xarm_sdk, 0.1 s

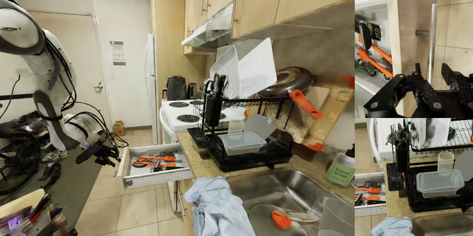R 445 161 -79, 46 -35 -82, -65 49 -57, 40. Camera 203 -505 432, 71 61 -35, 66 -75 1
arm.set_servo_cartesian([444.6, 161.3, -78.8, -145.0, -0.1, -127.0])
arm.set_gripper_position(389)

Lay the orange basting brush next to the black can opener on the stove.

arm.set_servo_cartesian([445.4, 165.6, -76.7, -145.4, -0.1, -126.7])
arm.set_gripper_position(388)
